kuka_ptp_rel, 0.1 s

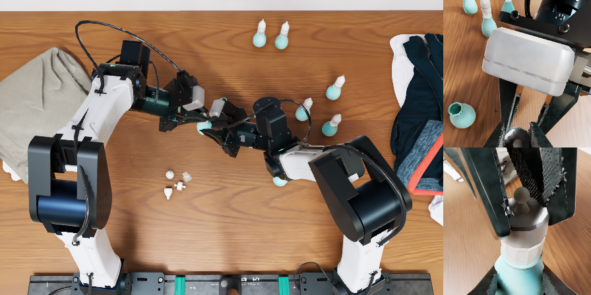R joints 28 116 48 41 -39 -16, 365 60 86, 33 87 -36, 93 -36 -2, 26. L joints -6 113 81 -51 57 79, 368 67 147, -2 -84 -54, -100 0 2, 19. Camera 24 30 908, 33 -1 -94, 0 -100 1

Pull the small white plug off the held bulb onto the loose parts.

R: PTP_REL {A1 -0.01, A2 -0.09, A3 0.06, A4 -0.24, A5 0.11, A6 -0.02}
R: GRIP(17.0)
L: PTP_REL {A1 0.16, A2 -0.23, A3 0.96, A4 -1.43, A5 0.02, A6 0.30}
L: GRIP(9.1)
